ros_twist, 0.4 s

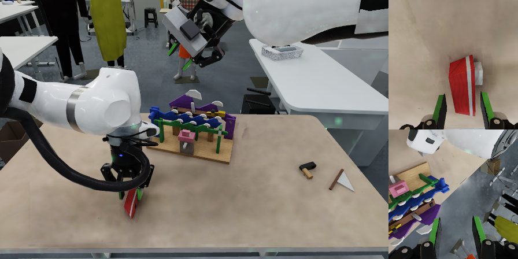R 436 25 380, 40 51 -76, 30 71 64, 44. L 302 166 37, -26 1 -97, -5 -100 1, 46. Camera -75 5 557, 79 -3 -61, -2 -100 2

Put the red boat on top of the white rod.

right_twist: {linear: {x: 0.000, y: 0.000, z: 0.000}, angular: {x: 0.00, y: 0.00, z: 0.00}}
right_gripper: {position: 0.044}
left_twist: {linear: {x: -0.009, y: 0.000, z: -0.033}, angular: {x: 0.00, y: 0.00, z: 0.00}}
left_gripper: {position: 0.046}
